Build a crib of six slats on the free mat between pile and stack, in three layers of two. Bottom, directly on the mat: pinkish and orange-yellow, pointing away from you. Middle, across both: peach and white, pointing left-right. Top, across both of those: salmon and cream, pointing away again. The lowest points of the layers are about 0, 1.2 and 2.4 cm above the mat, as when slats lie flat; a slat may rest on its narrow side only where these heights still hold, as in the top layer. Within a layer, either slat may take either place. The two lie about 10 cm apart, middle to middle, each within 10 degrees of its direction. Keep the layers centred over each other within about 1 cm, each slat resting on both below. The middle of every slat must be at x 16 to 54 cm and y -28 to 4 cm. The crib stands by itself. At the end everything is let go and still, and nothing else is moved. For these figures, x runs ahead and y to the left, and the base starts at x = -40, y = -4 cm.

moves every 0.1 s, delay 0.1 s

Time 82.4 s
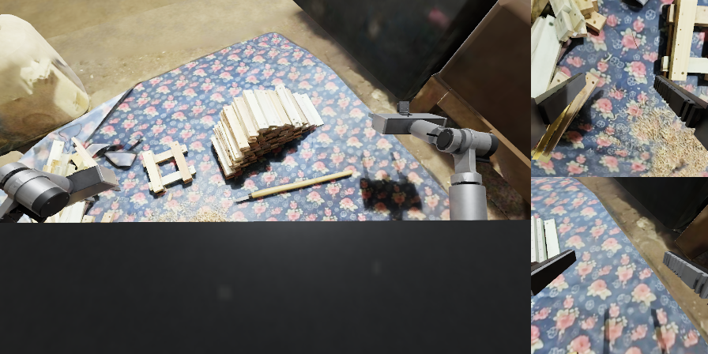C567 R595670380500568573600500500092e599628253 L379678311489596524590500543069e361619231 E500567

hold
hold
hold
hold
hold
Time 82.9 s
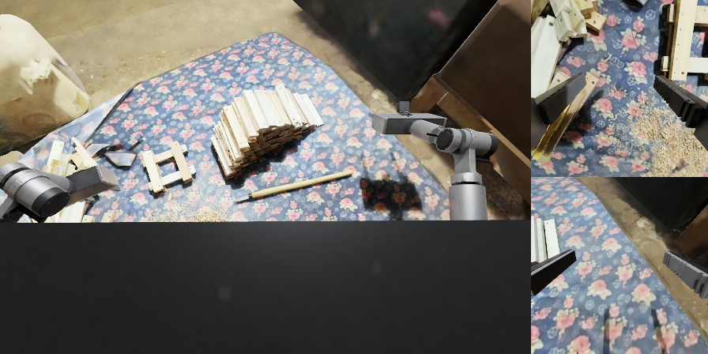C567 R595670380500568573600500500092e599628253 L379678311489597524590500543069e361619231 E500567

hold
hold
hold
hold
hold
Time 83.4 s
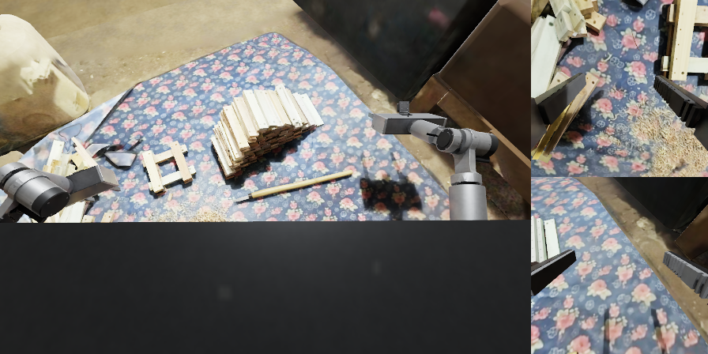C567 R595670380500568573600500500092e599628253 L379678311489597524590500543069e361619231 E500567

done
